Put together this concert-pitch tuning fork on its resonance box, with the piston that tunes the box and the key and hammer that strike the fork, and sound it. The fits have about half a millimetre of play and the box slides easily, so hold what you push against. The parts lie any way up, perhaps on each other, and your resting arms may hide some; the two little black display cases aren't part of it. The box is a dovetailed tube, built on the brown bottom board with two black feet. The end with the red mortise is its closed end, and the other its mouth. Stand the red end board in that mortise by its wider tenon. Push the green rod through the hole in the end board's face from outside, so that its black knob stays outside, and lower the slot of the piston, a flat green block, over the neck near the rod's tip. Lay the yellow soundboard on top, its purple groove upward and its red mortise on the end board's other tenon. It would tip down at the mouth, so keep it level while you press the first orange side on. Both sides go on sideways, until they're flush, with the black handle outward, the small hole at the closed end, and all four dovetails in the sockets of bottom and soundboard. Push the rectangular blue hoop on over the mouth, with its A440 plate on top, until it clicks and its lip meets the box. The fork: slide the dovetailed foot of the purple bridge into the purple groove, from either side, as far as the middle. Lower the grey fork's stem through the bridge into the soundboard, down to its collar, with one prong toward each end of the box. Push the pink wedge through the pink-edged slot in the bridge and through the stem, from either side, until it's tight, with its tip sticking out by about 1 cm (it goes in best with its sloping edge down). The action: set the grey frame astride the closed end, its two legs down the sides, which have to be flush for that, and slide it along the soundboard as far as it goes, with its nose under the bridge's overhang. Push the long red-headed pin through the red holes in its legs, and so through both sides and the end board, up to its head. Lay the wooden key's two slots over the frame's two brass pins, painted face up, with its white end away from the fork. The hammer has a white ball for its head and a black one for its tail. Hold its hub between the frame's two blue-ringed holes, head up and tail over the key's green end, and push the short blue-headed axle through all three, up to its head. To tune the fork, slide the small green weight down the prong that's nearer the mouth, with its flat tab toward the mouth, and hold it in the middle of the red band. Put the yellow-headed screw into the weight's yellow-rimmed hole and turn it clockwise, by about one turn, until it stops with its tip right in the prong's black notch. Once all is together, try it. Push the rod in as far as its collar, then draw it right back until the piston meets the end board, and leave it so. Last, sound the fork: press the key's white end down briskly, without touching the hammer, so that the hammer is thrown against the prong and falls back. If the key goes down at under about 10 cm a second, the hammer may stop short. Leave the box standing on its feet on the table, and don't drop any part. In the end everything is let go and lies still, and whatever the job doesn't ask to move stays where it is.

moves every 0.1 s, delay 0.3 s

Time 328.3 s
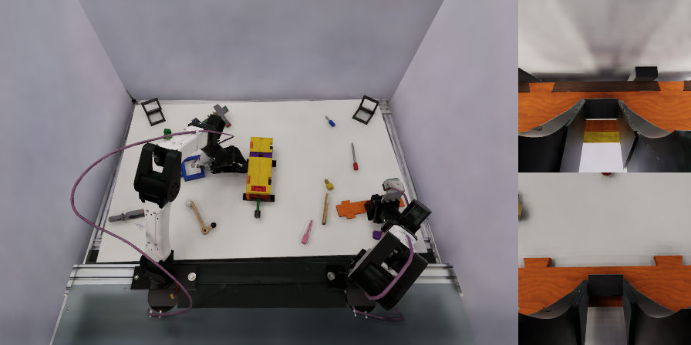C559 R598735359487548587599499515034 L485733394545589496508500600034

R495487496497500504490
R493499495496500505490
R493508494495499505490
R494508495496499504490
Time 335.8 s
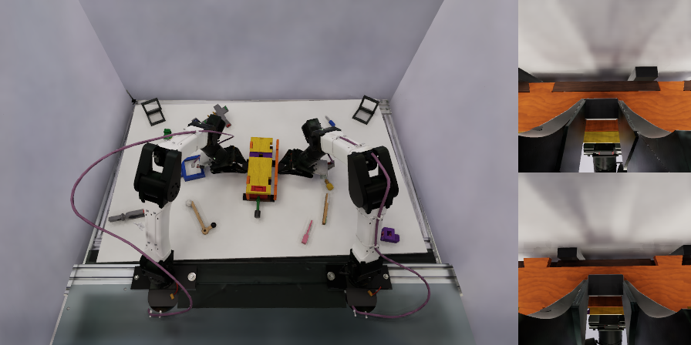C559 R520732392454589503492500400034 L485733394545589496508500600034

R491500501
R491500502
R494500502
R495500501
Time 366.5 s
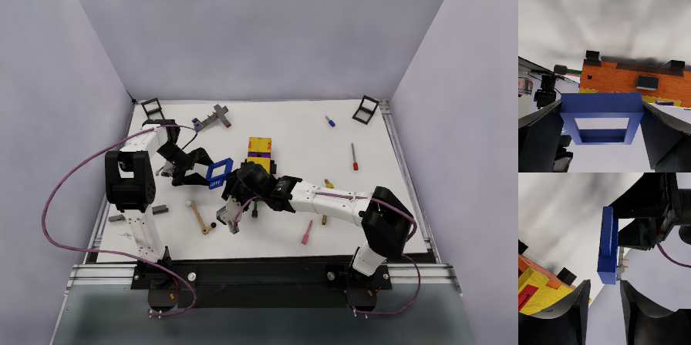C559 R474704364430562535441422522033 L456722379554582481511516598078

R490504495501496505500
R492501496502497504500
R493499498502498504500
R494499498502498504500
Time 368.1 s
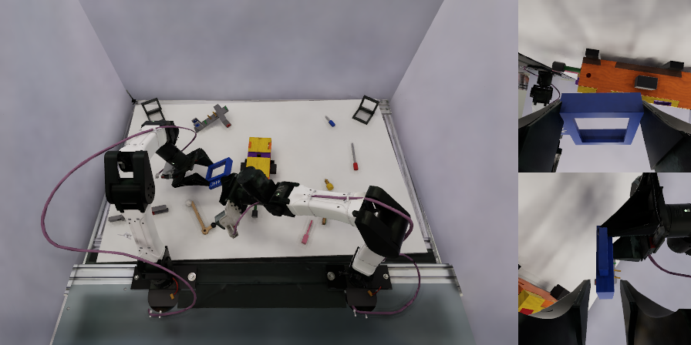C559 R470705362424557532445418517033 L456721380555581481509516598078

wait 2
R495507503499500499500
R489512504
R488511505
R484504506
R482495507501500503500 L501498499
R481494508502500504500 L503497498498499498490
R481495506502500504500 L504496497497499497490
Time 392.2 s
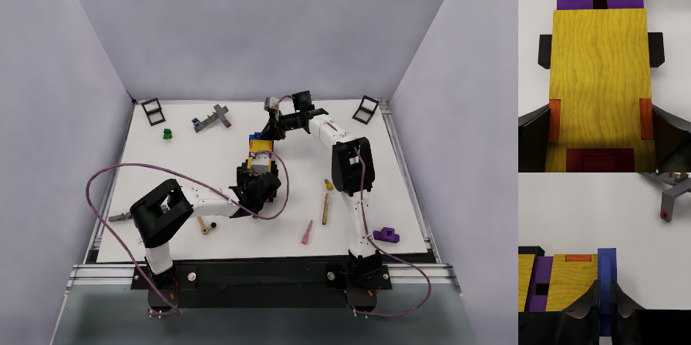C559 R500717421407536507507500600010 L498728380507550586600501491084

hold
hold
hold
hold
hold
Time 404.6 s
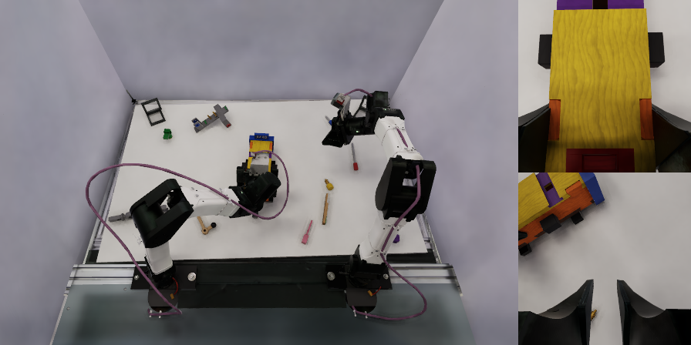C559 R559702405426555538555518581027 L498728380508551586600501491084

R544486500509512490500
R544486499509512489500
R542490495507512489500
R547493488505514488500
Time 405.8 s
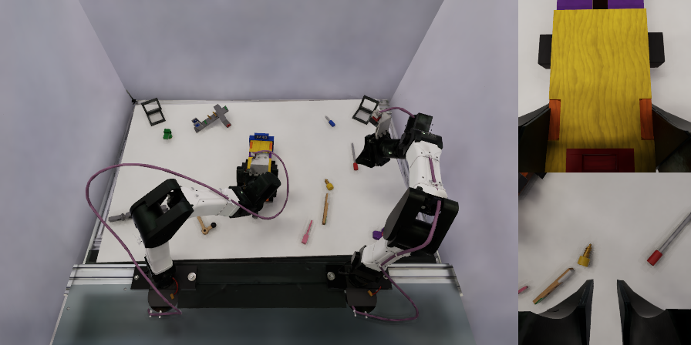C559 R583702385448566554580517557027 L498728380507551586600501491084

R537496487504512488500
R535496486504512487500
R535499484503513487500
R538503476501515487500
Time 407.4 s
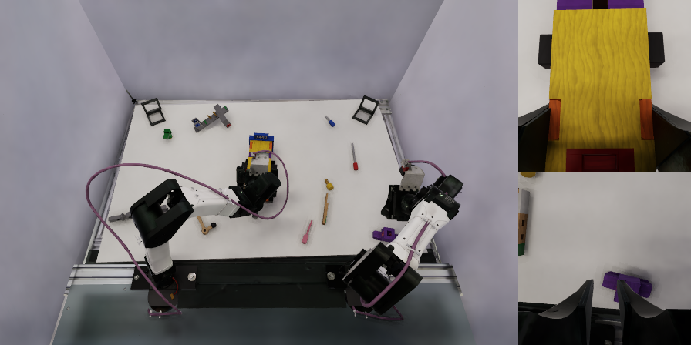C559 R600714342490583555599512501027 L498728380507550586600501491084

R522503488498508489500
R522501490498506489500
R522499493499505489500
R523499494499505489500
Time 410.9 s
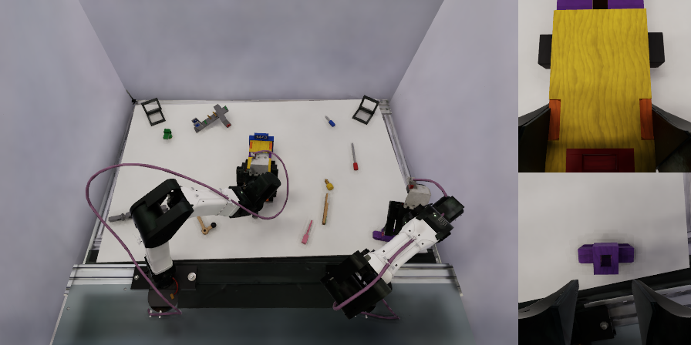C559 R606719330511586549598499481059 L498728380507550586600501491084

R502525507
R503523507
R502520505
R502517504
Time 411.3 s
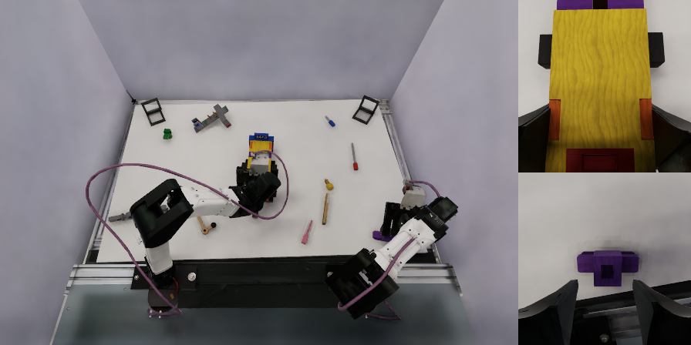C559 R606726332509587549598500482060 L498728380507550586600501491084

R501516504
R501515503
R500516502
R500516502
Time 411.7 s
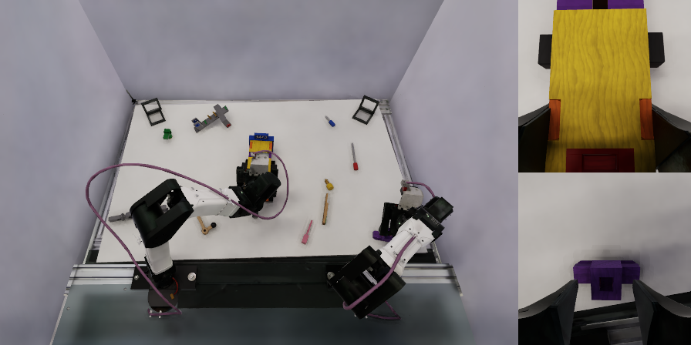C559 R606729333509587549598500482060 L498728380507550586600501491084

R499515501
R498513500
R498510499
R498509499
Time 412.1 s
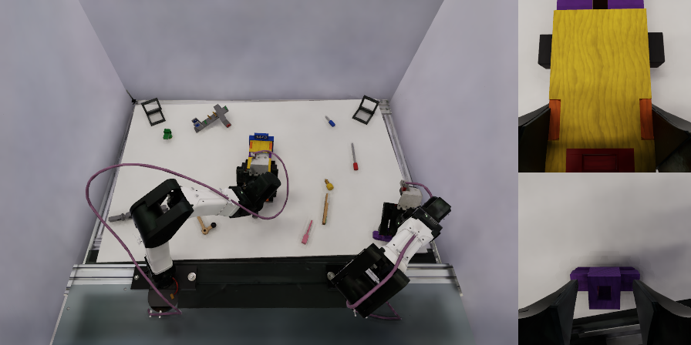C559 R607732334509587549598500482060 L498728380507550586600501491084

R497508499
R497509498
R497507498
R499504498
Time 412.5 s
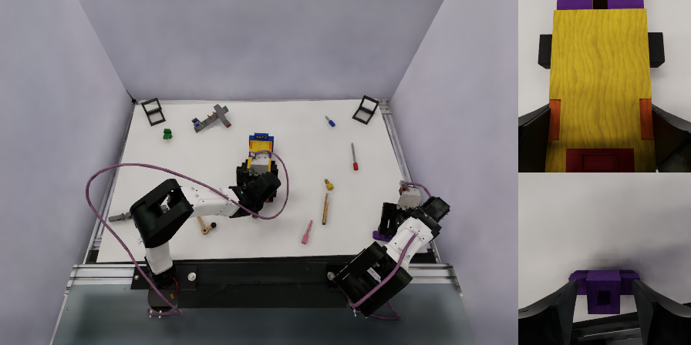C559 R607733335509587549598500482060 L498728380507550586600501491084

hold
hold
hold
hold
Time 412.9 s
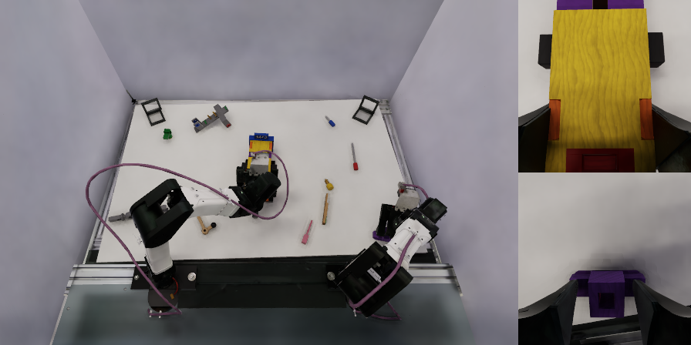C559 R606735334509587548598501480060 L498728380507550586600501491084

R499500500499500500460
R499500500499500501460
R499500500499500501460
R500500500500500501467
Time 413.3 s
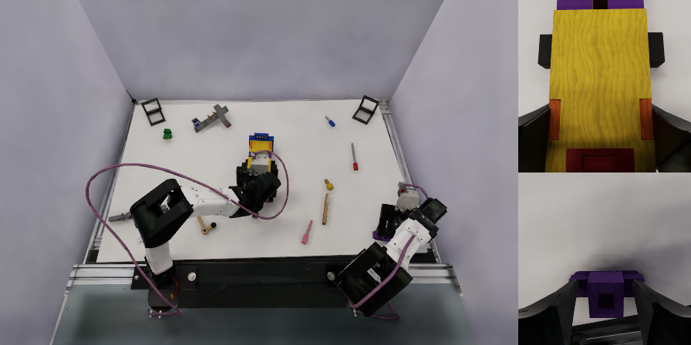C559 R606735334510587548598500480050 L498728380507550586600501491084

R500500500500500501467
R500500500500500501467
R500491500
R500481500
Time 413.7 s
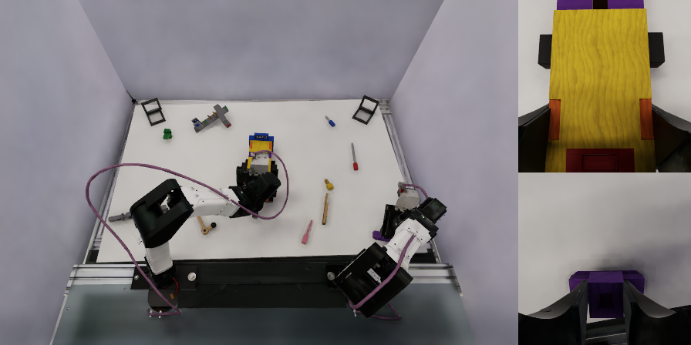C559 R606735334510587548598500480034 L498728380507550586600501491084

R500472500
R500466501
R500474501
R497484499
R496493498
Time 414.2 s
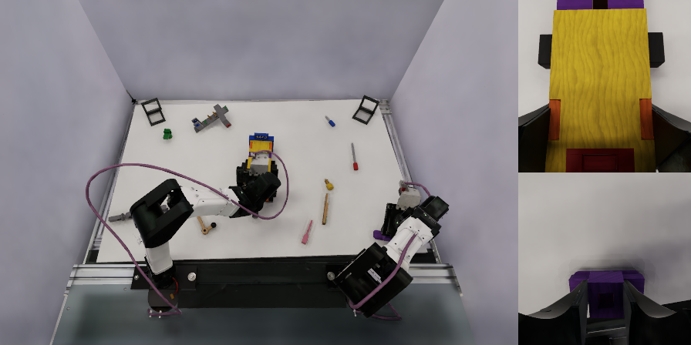C559 R607730334509587548598500480034 L498728380507550586600501491084

R497494499
R499493500
R500493501
R501493501
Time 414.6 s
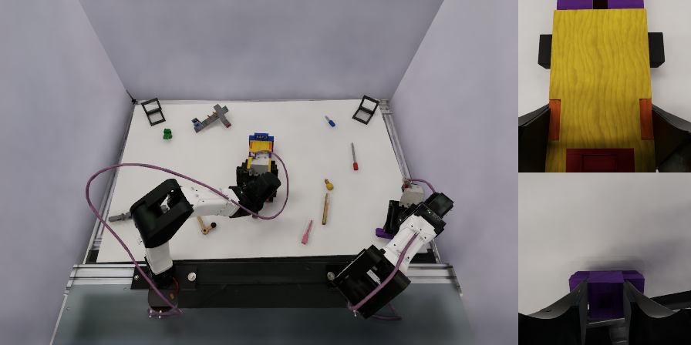C559 R606728334509588547598501480034 L498728380507550586600501491084

R501494502
R501497501
hold
hold
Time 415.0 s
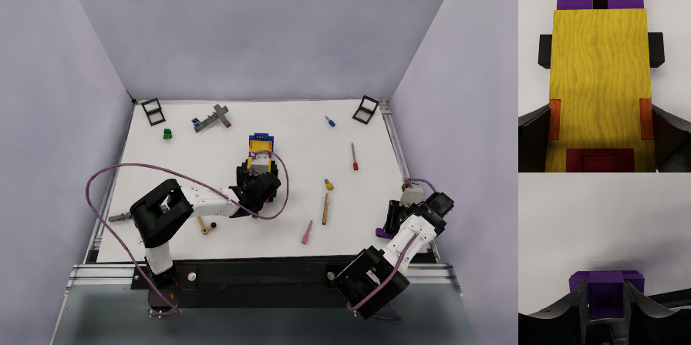C559 R606727334509588547598501480034 L498728380507550586600501491084

hold
R499493514499499500490
R498486527498498501490
R498479539496498501490
R501486529496501501490
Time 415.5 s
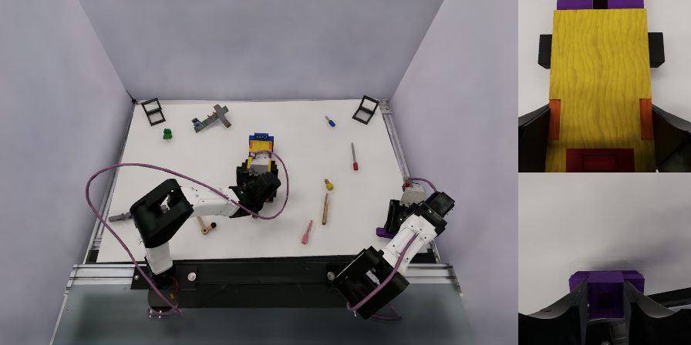C559 R606726334509587548598501480034 L498728380507550586600501491084

R500490526495504500490
R498491526495504499490
R496486536495503498490
R498490529496503499490
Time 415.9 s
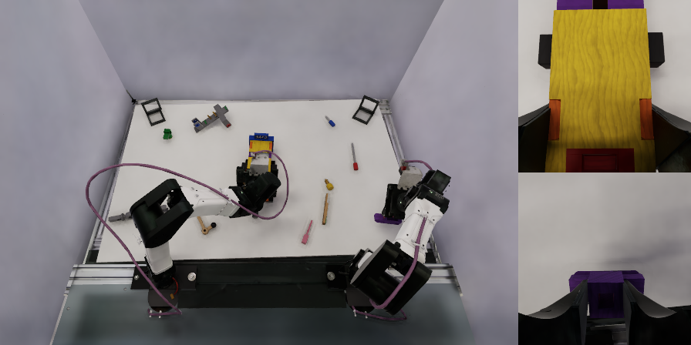C559 R605720345504588547599503487034 L498728380507550586600501491084

R495493526496504498490
R492495526496505498490
R488492534496503497490
R491494528497503498490
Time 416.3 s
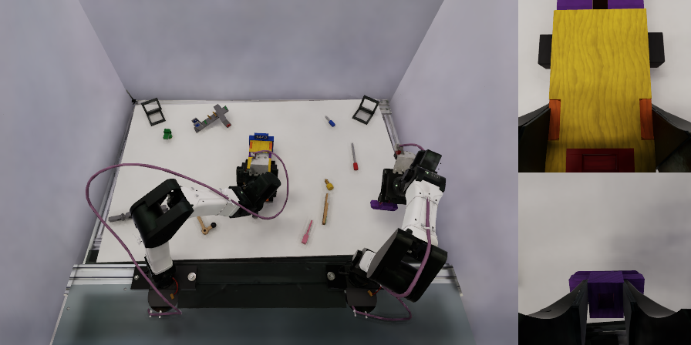C559 R602716356502590544599504488034 L498728380507550586600501491084

R491495525498504497490
R488497525498505497490
R481496532498503496490
R486497526498503497490
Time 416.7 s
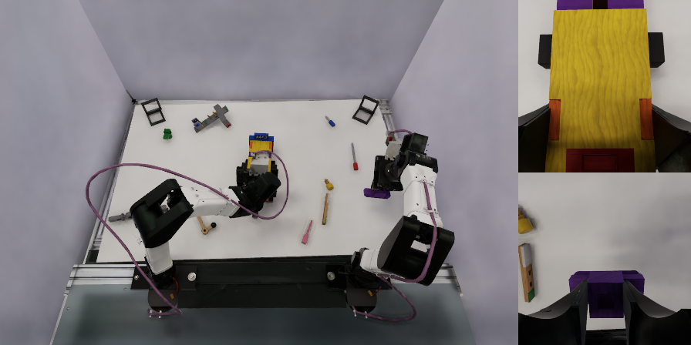C559 R597713366501590543599504489034 L498728380507550586600501491084

R486498525498504496490
R484499524499505496490
R478498530499504495490
R482500523499503496490
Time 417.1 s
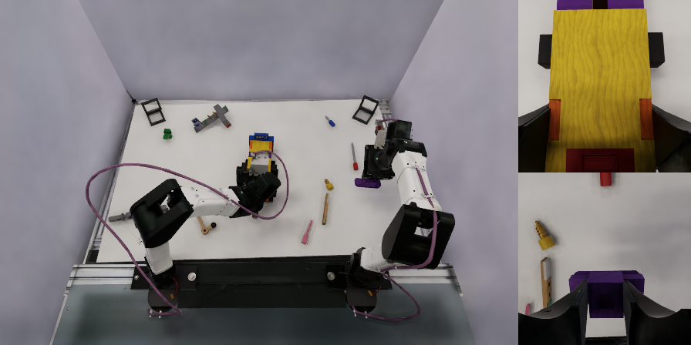C559 R590712375500591542599504490034 L498728380507550586600501491084

R482500522500504496490
R481500521500505496490
R474500526501504495490
R479501521501503496490
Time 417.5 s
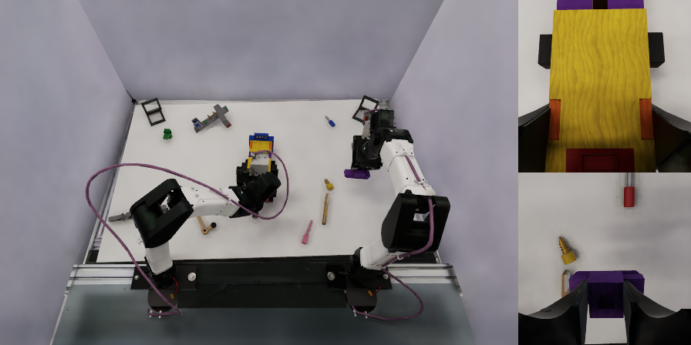C559 R583711383500591541600503492034 L498728380507550586600501491084

R479502519501504496490
R479502519501505496490
R472500524502505495490
R476502519502503495490
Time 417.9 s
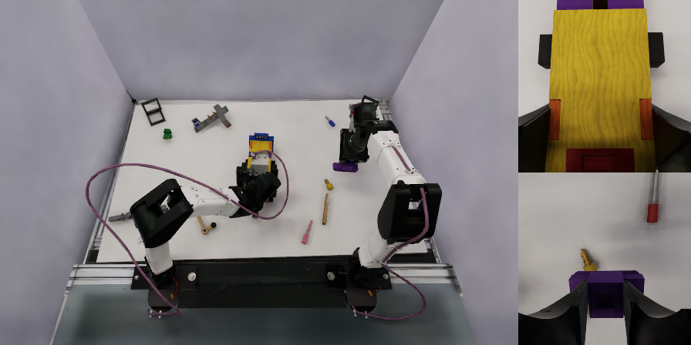C559 R573711389500591541600503493034 L498728380507550586600501491084

R476504515502504495490
R477504514502505495490
R469503519503504495490
R475503516503503496490
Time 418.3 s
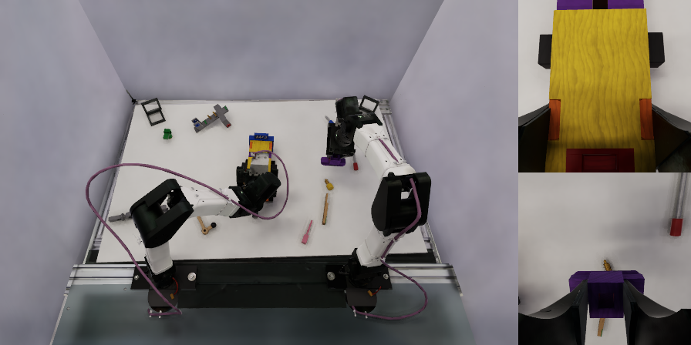C559 R564711395500591542600503493034 L498728380507550586600501491084

R475504513502504496490
R475504512503505496490
R467504515504504496490
R474504511503503496490
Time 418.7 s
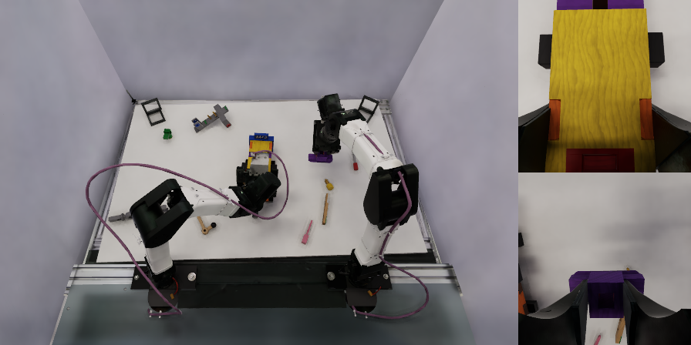C559 R553711399500590543600503494034 L498728380507550586600501491084

R473506509503503496490
R475505509504504496490
R472505509505504496490
R473505508504504496490
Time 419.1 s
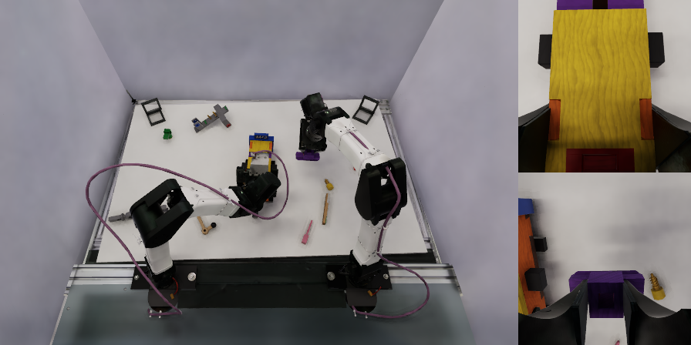C559 R541712402499590544600504495034 L498728380507550586600501491084

R478507507504504496490
R486507508504505496490
R492507507503505495490
R493506507503504495490
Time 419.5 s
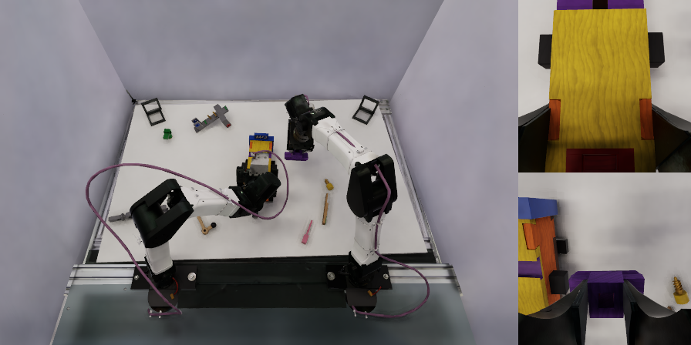C559 R532713403499589546600504495034 L498728380507550586600501491084

R494505508504504495490
R496505506503503495490
R497505505503503495490
R497505506503503496490
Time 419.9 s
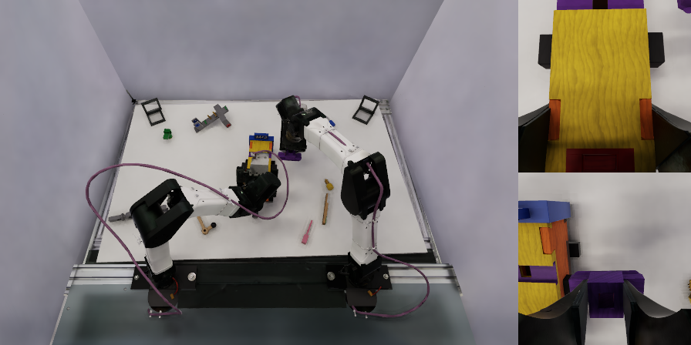C559 R526715404499589546600504494034 L498728380507550586600501491084

R497505505503503496490
R499505505503503495490
R501503506503503495490
R503502506504503495490
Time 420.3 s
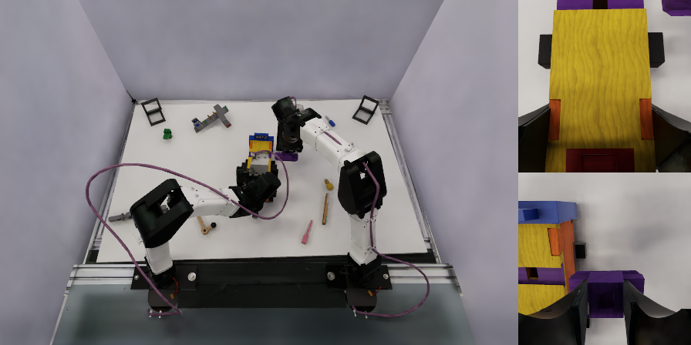C559 R524716404500589546600504494034 L498728380507550586600501491084

R505502506503503495490
R505502505503503495490
R505502505503503495490
R504502504503502496490
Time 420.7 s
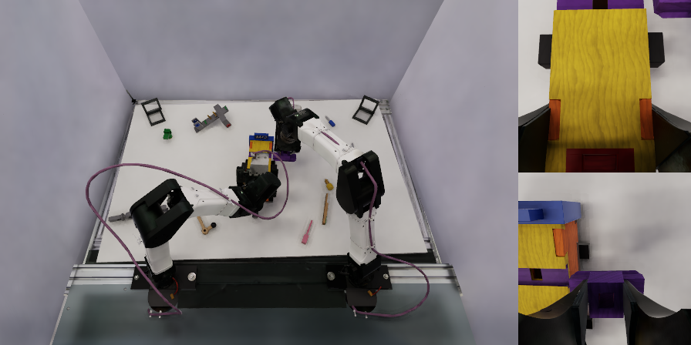C559 R523716404500589546600504493034 L498728380507550586600501491084

R503501503502502497490
R502500503
R501500502
hold
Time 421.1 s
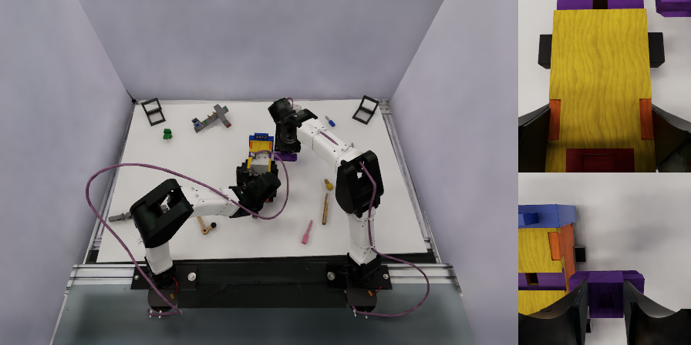C559 R524717405504588548600500492034 L498728380507550586600501491084

hold
hold
hold
hold
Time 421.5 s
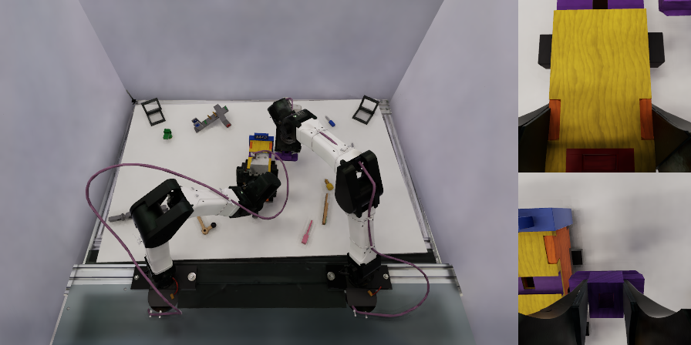C559 R524717405505587548600499491034 L498728380507550586600501491084

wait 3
R497500500
R495500500
R493500500
R493501500
R493502499
R495502499
R495502498
R495502497499500500490
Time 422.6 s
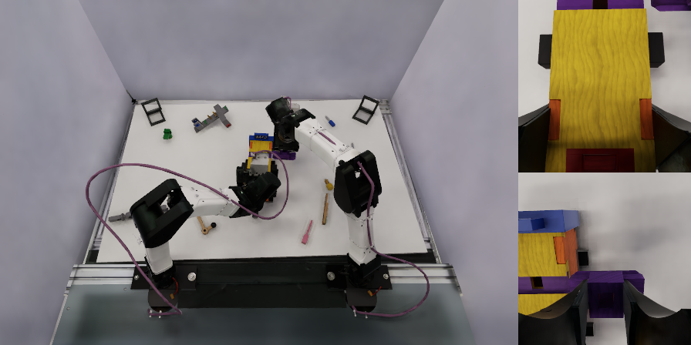C559 R522716406504587549600500491034 L498728380507550586600501491084

R496502497
R497502497
R497502497
R497502497
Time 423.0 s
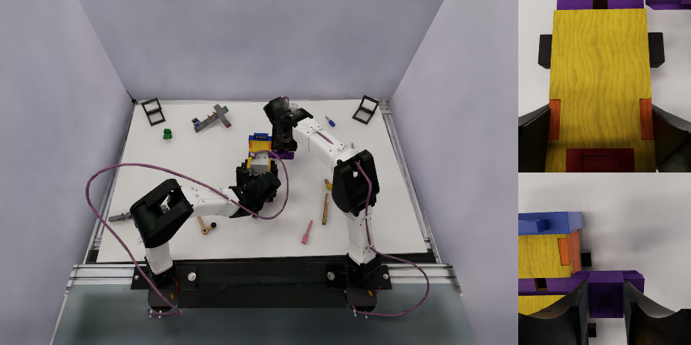C559 R521716406505587550600500491034 L498728380507550586600501491084

R497502497
R497502497
R497502497
R497502497
R497502497
R497501497
R497502497
R498502497
R498502497
R498502498
R498502498
R499501498
R499501498
R499501498
R499501498
R499501499
R499501499
R499501499
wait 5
R498501500
R497501500
R497501500
hold
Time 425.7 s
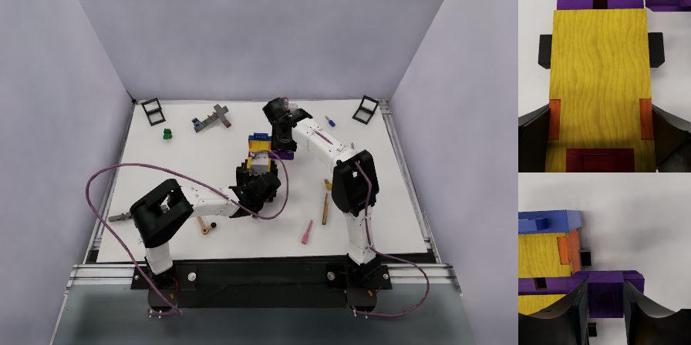C559 R521716406505587549600500490034 L498728380507550586600501492084

R502498502
R505497501
R506496501
R506497501
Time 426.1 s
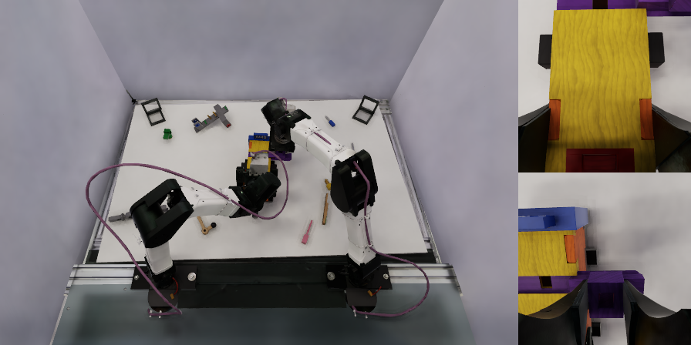C559 R519718406503587549600502492034 L498728380507550586600501492084

R506496501
R506497501
R506497501
R505497501
R505497501
R504497502
R504497502
R500499502500500499490
R496501502
R495501502
R494500501
R492499501
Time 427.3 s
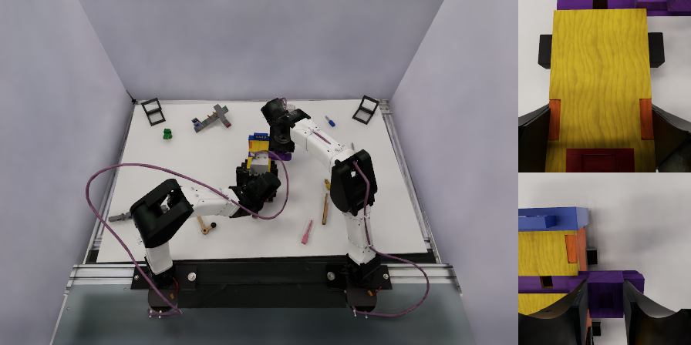C559 R519717406503588548600501492034 L498728380507550586600501491084

R489500501
R487501502
R486501502
R485501502501500503490
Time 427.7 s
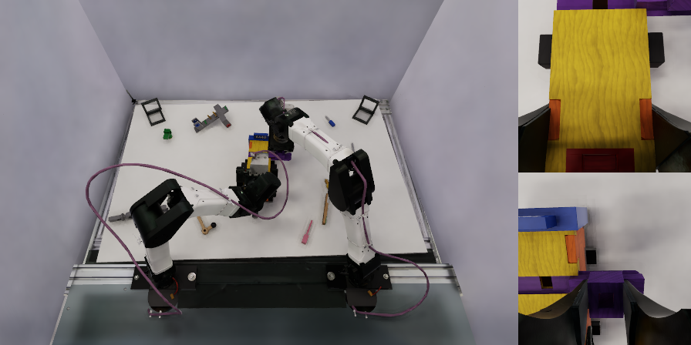C559 R519717406505588547600499492034 L498728380507550586600501491084

R485501502501500504490
R485501502501500505490
R485501502502500505490
R485501502502500505490
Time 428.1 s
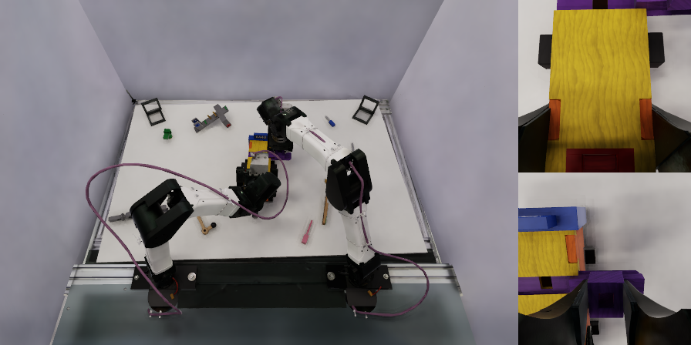C559 R518717406507588547600496492034 L498728380507550586600501491084

R485501502502500505490
R485501502502500505490
R486501502502499505490
R489501503501499504490
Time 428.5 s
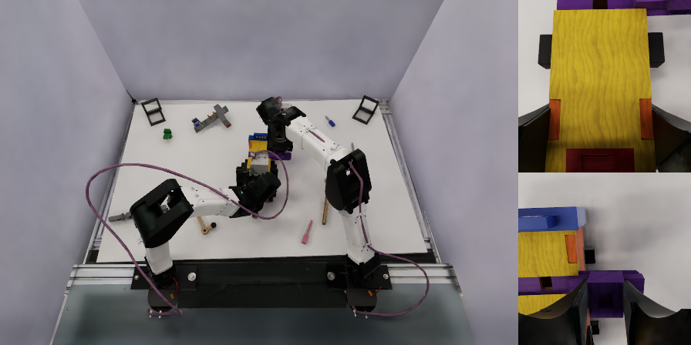C559 R518717406508588547600496491034 L498728380507550586600501491084

R492501503501499504490
R493501503501499503490
R495501502
R501500502
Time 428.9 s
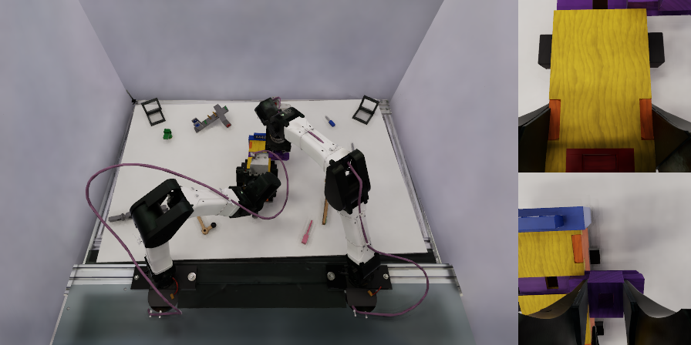C559 R516717406507588548600497491034 L498728380507550586600501491084

R505500501
R506500501
R506500501
R506500501
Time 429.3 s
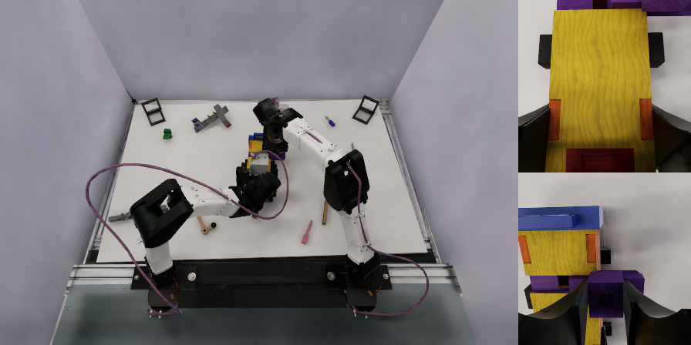C559 R513717406503587549600501492034 L498728380507550586600501491084

R505500501
R505500501
R505500501
R505500501
R504500500
R503500499
R502500499
R502500499
R502500499
R502500499
R502500499
R502500499
R502500499
R502500499
R502500499
R502500499500500499514
R502500499500500499509
R502500499500500499509
hold
R500497501
R501497501
R498497502
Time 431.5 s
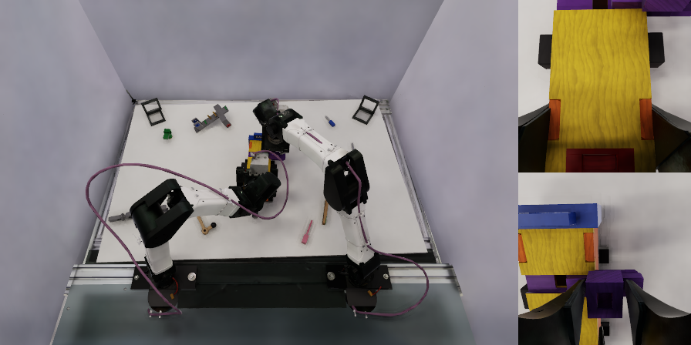C559 R514718406503588548600500493043 L498728380507550586600501491084

R495497502500501500500
R492497502
R490496503
R488500503499501500500
R487506501
R485511500496501499500
R483513499496501499500
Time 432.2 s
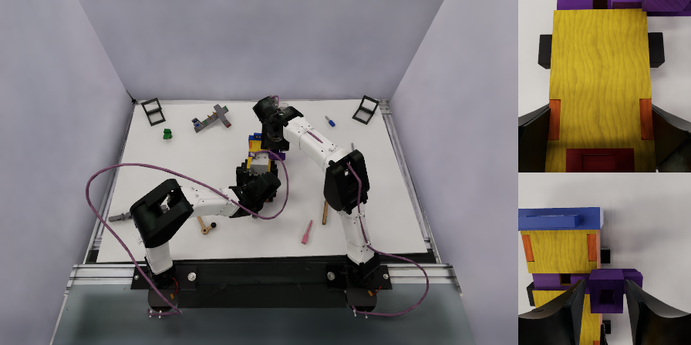C559 R513715407503587549600501493043 L498728380507550586600501491084

R481512499497501500500
R480511499
R479511498
R479510500498502500500
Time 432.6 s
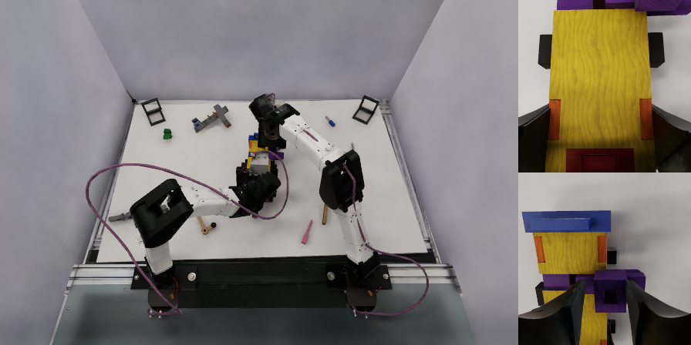C559 R510714407503587549600500493043 L498728380507550586600501491084

R484511499498502500500
R486511499497502499500
R488511498497502499500
R487511500498503499500
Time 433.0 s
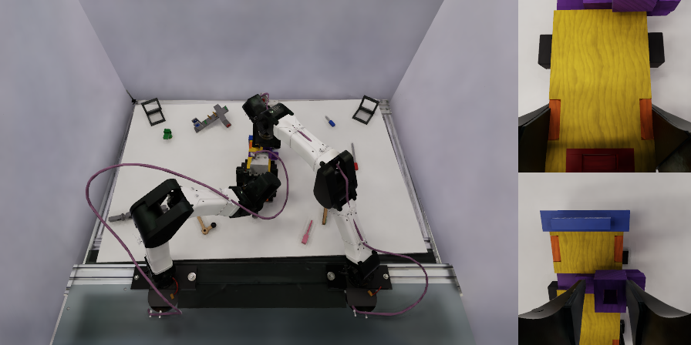C559 R505714408502587549600501494043 L498728380507550586600501491084

R487512498498502499500
R488512497498502499500
R488512498498502500500
R489512498498502500500
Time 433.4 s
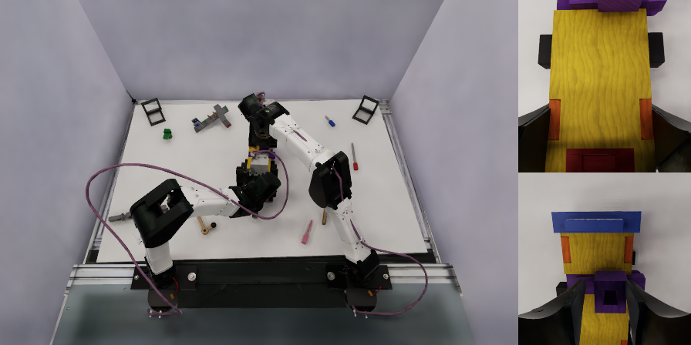C559 R503714408502587549600501494043 L498728380507550586600501491084

R490512499497502500500
R492512499497502500500
R493512499
R495513497
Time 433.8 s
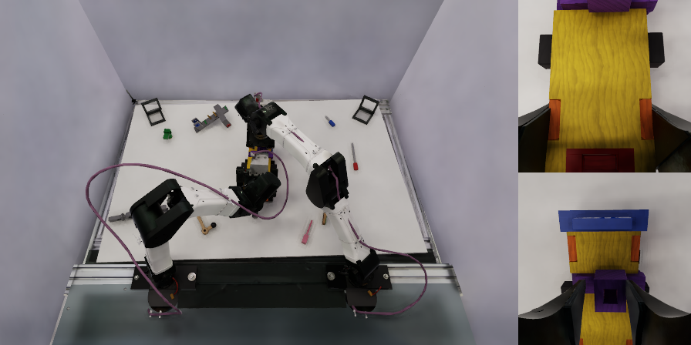C559 R501714408503587549600501494043 L498728380507550586600501491084

R494512497
R494512498
R495511498
R496508498
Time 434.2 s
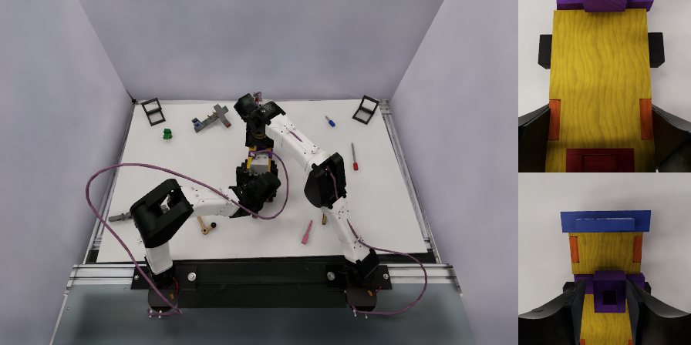C559 R500714408503587549600501493043 L498728380507550586600501491084

R498502499
R498498500
R499497500
hold
